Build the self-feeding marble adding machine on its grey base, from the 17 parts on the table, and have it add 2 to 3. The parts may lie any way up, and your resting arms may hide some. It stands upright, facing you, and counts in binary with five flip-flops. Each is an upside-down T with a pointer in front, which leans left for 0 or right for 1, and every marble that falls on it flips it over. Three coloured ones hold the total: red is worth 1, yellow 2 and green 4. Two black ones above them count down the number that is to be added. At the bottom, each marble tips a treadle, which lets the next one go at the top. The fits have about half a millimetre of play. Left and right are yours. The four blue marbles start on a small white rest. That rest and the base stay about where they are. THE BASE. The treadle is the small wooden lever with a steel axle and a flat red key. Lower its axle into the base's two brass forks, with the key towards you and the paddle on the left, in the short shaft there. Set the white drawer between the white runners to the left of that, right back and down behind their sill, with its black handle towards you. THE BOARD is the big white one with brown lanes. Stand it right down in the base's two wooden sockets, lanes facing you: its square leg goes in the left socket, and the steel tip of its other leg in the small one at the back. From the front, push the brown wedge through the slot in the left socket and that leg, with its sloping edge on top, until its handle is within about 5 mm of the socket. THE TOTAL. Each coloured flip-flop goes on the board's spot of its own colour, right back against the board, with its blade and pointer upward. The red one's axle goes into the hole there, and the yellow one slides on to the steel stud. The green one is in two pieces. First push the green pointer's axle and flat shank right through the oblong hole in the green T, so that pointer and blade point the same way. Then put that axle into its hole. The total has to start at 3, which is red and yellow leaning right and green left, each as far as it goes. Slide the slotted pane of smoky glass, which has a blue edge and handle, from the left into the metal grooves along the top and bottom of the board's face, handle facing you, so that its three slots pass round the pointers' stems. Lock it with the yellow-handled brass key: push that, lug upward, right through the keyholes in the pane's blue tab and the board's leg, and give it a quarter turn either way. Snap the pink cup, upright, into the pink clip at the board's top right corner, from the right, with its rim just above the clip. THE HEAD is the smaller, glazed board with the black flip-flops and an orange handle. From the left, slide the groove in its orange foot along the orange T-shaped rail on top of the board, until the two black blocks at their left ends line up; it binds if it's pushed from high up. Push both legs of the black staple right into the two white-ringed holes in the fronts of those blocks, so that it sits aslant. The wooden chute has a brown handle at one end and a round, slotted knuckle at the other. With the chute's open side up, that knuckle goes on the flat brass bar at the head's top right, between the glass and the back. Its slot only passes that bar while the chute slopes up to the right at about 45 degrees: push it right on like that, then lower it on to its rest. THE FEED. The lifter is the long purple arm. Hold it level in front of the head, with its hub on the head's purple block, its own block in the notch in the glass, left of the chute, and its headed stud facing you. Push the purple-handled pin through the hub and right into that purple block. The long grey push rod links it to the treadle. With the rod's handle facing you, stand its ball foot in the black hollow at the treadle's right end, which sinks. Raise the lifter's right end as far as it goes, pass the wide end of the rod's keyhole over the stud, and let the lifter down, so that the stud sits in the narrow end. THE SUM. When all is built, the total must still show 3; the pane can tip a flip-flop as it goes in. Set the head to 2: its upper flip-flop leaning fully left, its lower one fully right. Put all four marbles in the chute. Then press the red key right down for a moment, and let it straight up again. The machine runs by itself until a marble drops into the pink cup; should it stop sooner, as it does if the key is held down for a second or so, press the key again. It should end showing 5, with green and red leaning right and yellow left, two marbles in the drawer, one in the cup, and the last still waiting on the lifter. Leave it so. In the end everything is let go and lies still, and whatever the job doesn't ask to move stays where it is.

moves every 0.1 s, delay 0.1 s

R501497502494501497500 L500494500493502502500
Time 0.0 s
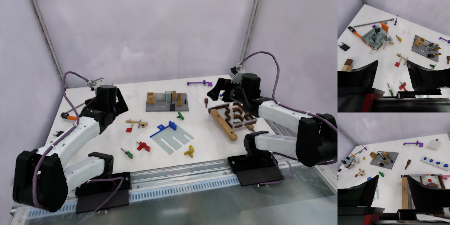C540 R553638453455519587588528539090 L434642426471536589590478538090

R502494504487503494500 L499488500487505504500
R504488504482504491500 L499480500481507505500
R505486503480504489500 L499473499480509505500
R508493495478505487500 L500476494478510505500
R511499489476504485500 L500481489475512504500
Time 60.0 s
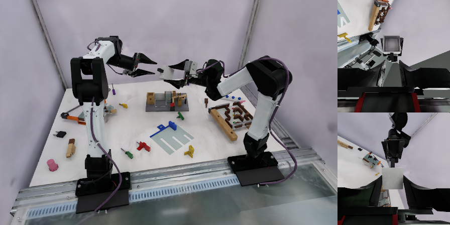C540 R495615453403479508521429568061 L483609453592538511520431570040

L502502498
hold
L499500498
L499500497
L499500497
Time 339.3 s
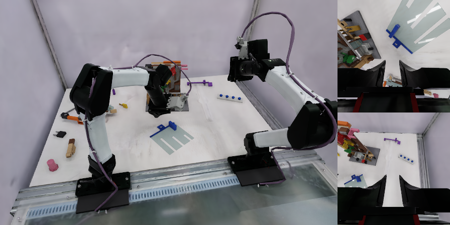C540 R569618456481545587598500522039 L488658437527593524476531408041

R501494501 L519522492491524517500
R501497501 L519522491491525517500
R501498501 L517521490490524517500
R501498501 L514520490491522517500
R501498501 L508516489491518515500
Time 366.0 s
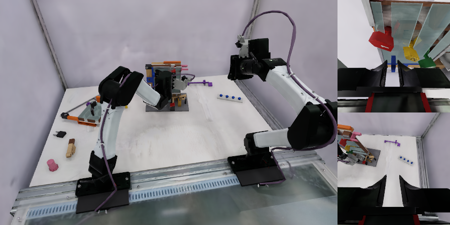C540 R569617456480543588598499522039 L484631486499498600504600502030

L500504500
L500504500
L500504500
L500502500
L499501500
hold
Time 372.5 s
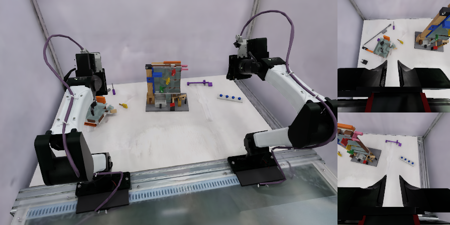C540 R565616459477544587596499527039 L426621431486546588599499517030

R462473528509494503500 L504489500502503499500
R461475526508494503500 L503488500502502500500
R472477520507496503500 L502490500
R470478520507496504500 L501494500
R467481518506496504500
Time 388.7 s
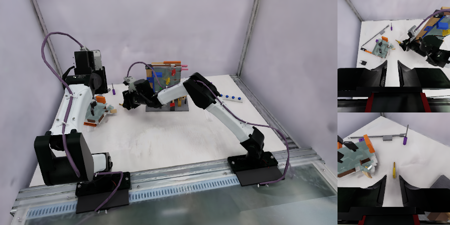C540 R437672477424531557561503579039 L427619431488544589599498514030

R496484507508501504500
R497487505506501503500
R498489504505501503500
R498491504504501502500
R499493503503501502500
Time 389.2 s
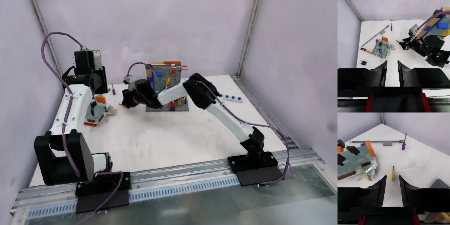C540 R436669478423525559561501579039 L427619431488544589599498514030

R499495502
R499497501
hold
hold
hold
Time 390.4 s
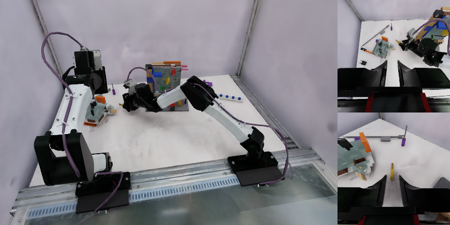C540 R436678479425527560562499579039 L427619431488544589599498514030

R492492503501501503500
R493492503501501503500
R493494502501500503500
R494496501
R495498501
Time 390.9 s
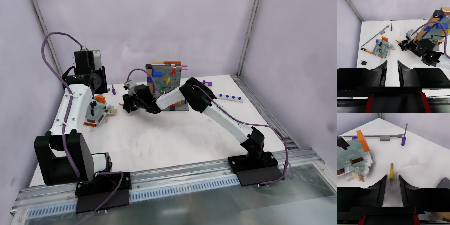C540 R435678480425526560562499578039 L427619431488544589599498514030

R494497501
R494493501
R494492501
R495492500
R495492500
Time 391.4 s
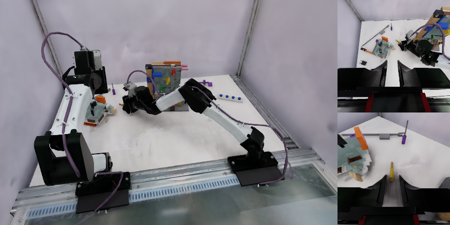C540 R435680480425526560562499578039 L427619431488544589599498514030

R495492500
R495492500
R496492500
R497494499
R498497499
R499497499
R498497499
R499498499
R499498499
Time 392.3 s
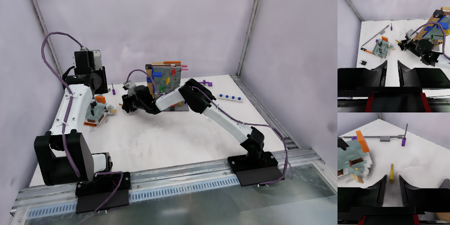C540 R434678480424525561562499578039 L427619431488544589599498514030

hold
R500499499500500500461
R500499500500500500461
R500499500500500500475
R500499500500500500492
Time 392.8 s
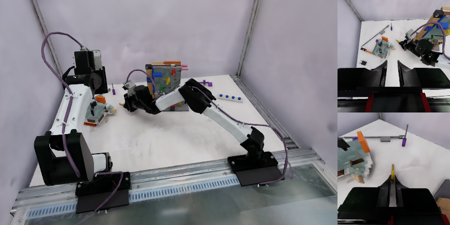C540 R434678480424524560562499578009 L427619431488544589599498514030

R500499500500500500492
R500499500500500500492
R501482500500501500492
R502465499500502501492
R508456494500505501492
R512447488501507501492
R521438486504514504492
R526436487507519508492
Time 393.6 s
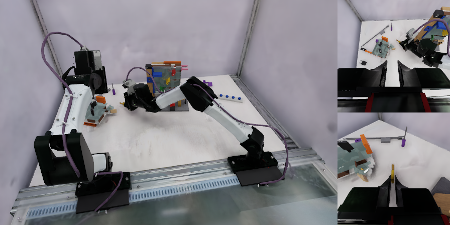C540 R436673478426526562564499577009 L427619431488544589599498514030

R534444490508524508492
R538452493508527509492
R544456495508529508492
R547456495508530508492
R549452494509531508492
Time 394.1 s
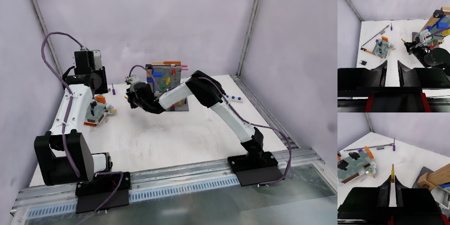C540 R446661470444517581582496558009 L427619431488544589599498514030

R549449492509532509492
R551450491509532508492
R553453490509532506492
R554458490508531504492
R554462490507530503492
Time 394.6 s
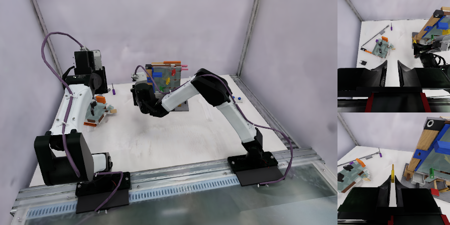C540 R457648466468506595595499532009 L427619431488544589599498514030

R546473493505525502492
R538481496504521500492
R530488498502516499492
R523493499501511497492
R517496499500507497492
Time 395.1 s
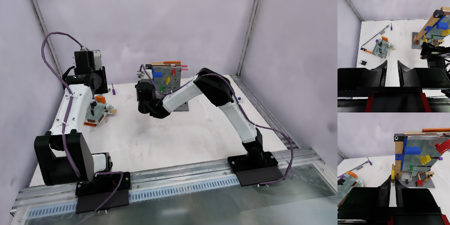C540 R468641464493499600600503507009 L427619431488544589599498514030

R513497499500505496492
R511497498500503496492
R510498498500502496492
R509498498499502496492
R508498498499502496492
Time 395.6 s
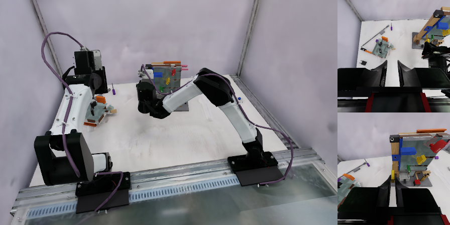C540 R470641464496499600600503505009 L427619431488544589599498514030

R505495499
R504495499
R502499500
R501503500
R500505500
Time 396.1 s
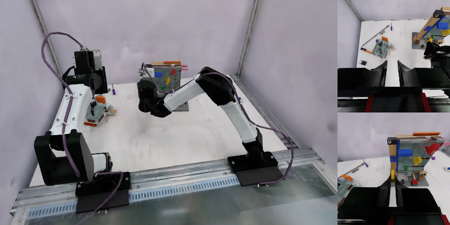C540 R471639464497499600600501503009 L427619431488544589599498514030

R499505500
R499503500
R499503500
R499502500
R499502500
R499502500
R499502500
R499502500
R499502500
R499502500
R499502500
R499502500
R499502500
R499502504
R500502507
R500501508
R500501511501500500492
R499501513
R499501513
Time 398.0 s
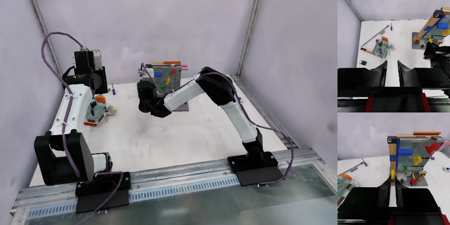C540 R471639464497499600600500503009 L427619431488544589599498514030

R499502512
R498502510
R497501508
R497501507
R497500507
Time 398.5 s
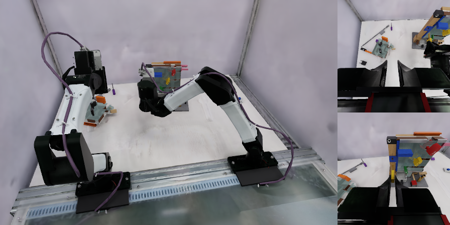C540 R472640466497499600600499503009 L427618431488544589599498514030

R498498505
R499497503
R499497500
hold
hold
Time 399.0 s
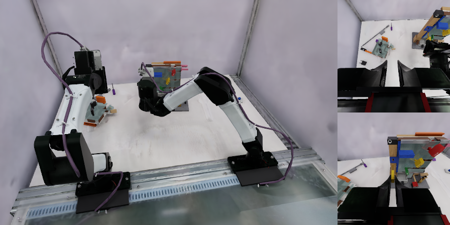C540 R471640468497499600600499503009 L427618431488544589599498514030

R500499502
R500499504
R500499507
R500500508
R501502507
R501504504
R500505501
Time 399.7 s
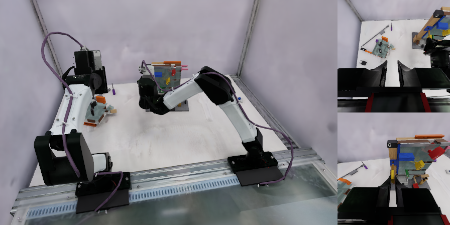C540 R471638470497498600600501503009 L427618431488544589599498514030

R500505500
R500505500
R500505500
R500504500
R500503500
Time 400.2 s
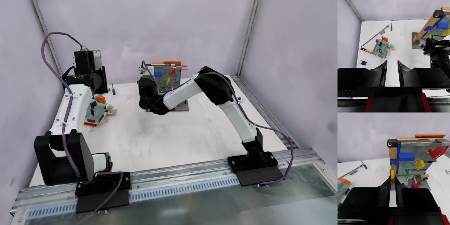C540 R471639470497498600600500503009 L427618431488544589599498514030

hold
hold
hold
R501500502
R500499503
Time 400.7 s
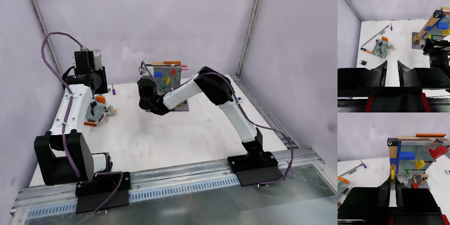C540 R471640470497499600600499503009 L427618431488544589599498514030

R500499505
R500499506
R500499505
R500500503
hold
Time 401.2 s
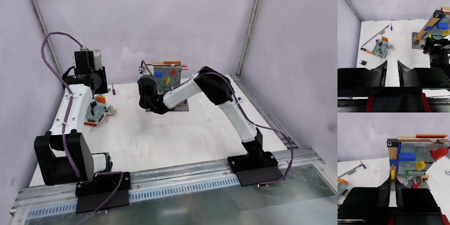C540 R471640472497499600600499503009 L427618431488544589599498514030

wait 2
R500499503
R500499505
R500499507
R500500508
R500500508
R500500508
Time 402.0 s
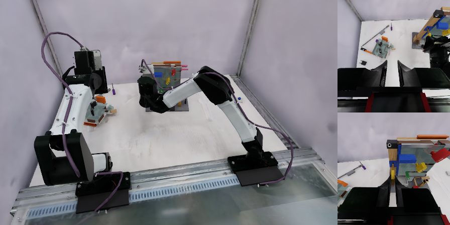C540 R471639474497499600600499503009 L427618431488544589599498514030

R500500507
R500499507501500501492
R500499506
R500499504
R500497503
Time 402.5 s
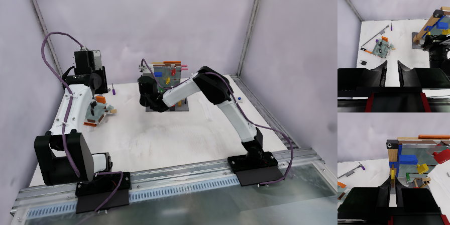C540 R471640476497499600600499503009 L427618431488544589599498514030

R500497501
R500497501
R500497501
R500497501
R500497501
R500498500
R500498500
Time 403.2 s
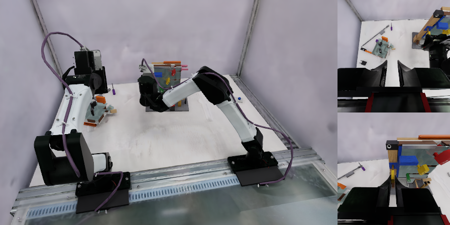C540 R471640476497498600600499503009 L427618431488544589599498514030

R500498500
R500498500
R500498500
R500498500
hold
R500498500
hold
R500498500
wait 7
R499501504
R498504508499499499492
R498505511
R498504512
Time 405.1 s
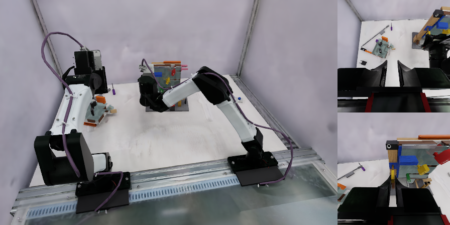C540 R471640478497498600600500503009 L427618431488544589599498514030

R499503511499500499492
R499503509
R499501509
R499500508
R500499509499500499492
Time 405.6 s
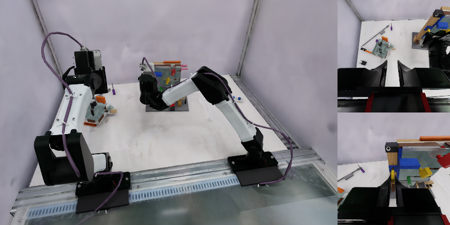C540 R471640481497498600600500503009 L427618431488544589599498514030

R500498509
R500498508
R500498507
R500498505
R500498504
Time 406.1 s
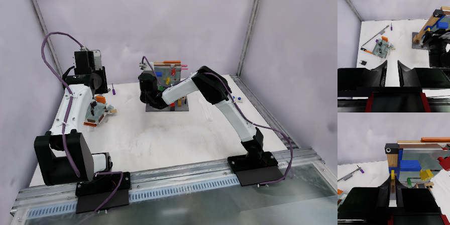C540 R471640482497498600600499503009 L427618431488544589599498514030

R500498504
R500498504
R500498504
R500498502
hold
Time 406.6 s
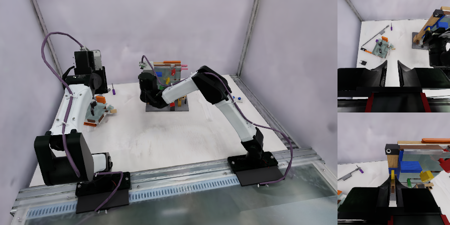C540 R471640483497499600600498503009 L427618431488544589599498514030

hold
hold
hold
hold
R500499499500501497492
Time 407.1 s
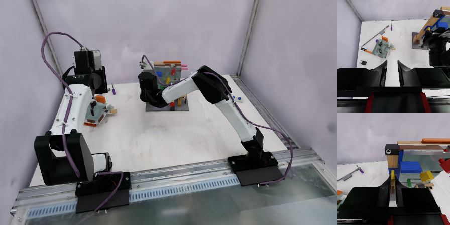C540 R471640483497499600600499503009 L427618431488544589599498514030

R500500498500501492492
R500501497499502488492
R500502496499503484492
R498503495499502479492
R496504493499501474492
R497505494499500471492
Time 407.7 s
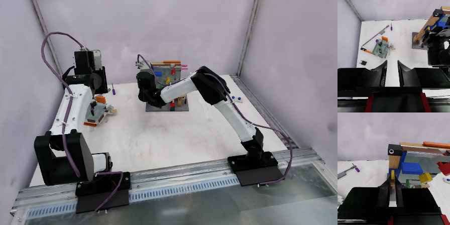C540 R470640484499499600599484501009 L427618431488544589599498514030

R498506494499500468492
R498506494499500467492
R498507495499500466492
R498507495499500466492
R498507495498499466492
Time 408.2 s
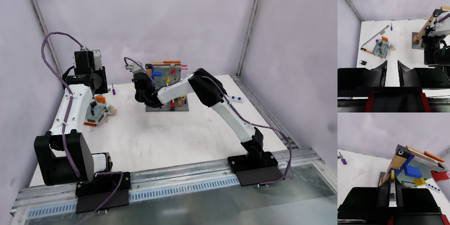C540 R469641484499499600591458500009 L427618431488544589599498514030

R498508495498499465492
R498508495498499465492
R498508495499499465492
R498508495499499466492
R498507495500500467492
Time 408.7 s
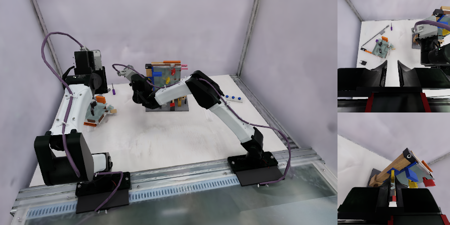C540 R469642484499500600572431501009 L427618431488544589599498514030

R498506495500500469492
R498505495500500469492
R498506495500500469492
R498506495500500468492
R498506495500500468492
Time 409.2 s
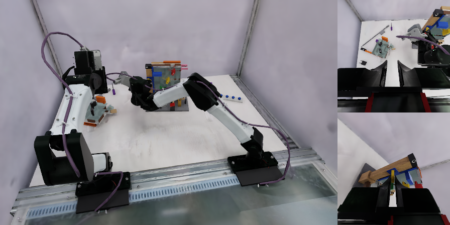C540 R469643484499499600546411500009 L427618431488544589599498514030

R499505496499500467492
R500503497499500467492
R500501497499499468492
R500500497499499468492
R500500497500499475492
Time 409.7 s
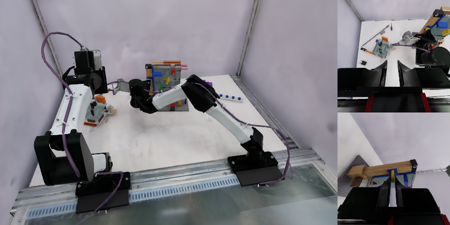C540 R469643484498500600515401500009 L427618431488544589599498514030

R499500497500499482492
R499500497500499488492
R499500497500499493492
R499500497500499494492
R499500497500499495492
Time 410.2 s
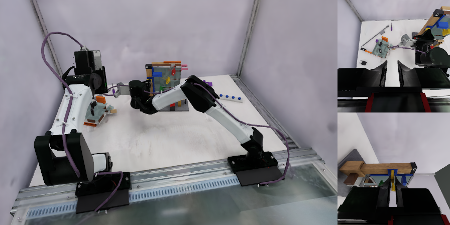C540 R470644484498501600500400501009 L427618431488544589599498514030

R499500497500499496492
R500500497
R500500498500499499529
R500500498500499500529
R501499499500500501525
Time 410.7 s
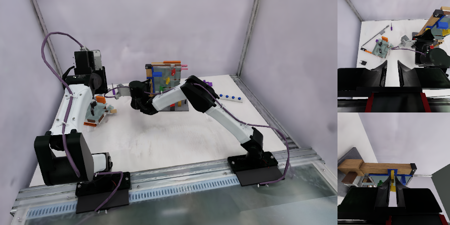C540 R470643484498500600496400500023 L427618431488544589599498514030

R501501499
R502502499
R502502499
R502502499
R501493492500501501500
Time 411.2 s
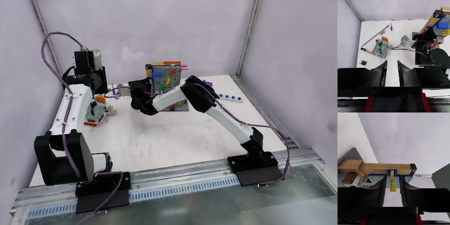C540 R470644484497500600496400500036 L427618431488544589599498514030

R502486485500501503500
R500485479
R497485475501501503500
R495489477
R496498482
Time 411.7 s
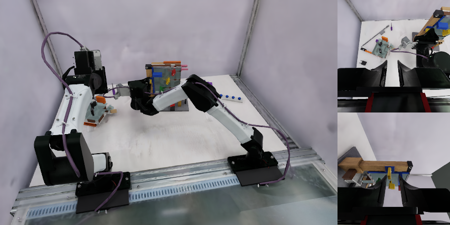C540 R469641479496500600497400500036 L427618431488544589599498514030

R498504487500502500500
R499505491
R499507491499502499500
R497509490
R496511489
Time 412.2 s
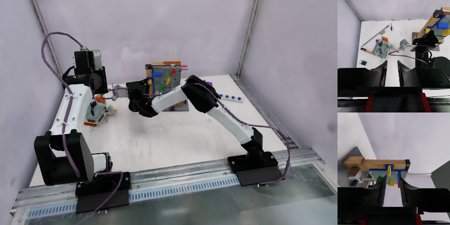C540 R468641476497500600498400500036 L427618431488544589599498514030

R496511491
R497511493
R498511495
R499511496
R499511496
